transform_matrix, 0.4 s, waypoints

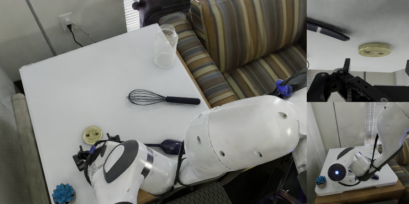R 752 282 40, 67 -39 -63, 50 87 -1, 88. Camera 428 435 875, 26 -40 -88, -84 -54 0
matrix: -0.548 0.499 0.672 0.752 0.307 0.867 -0.393 0.282 -0.778 -0.009 -0.628 0.040; gripper: 0.088

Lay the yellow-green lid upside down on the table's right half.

matrix: -0.515 0.500 0.696 0.762 0.294 0.866 -0.405 0.283 -0.805 -0.004 -0.593 0.043
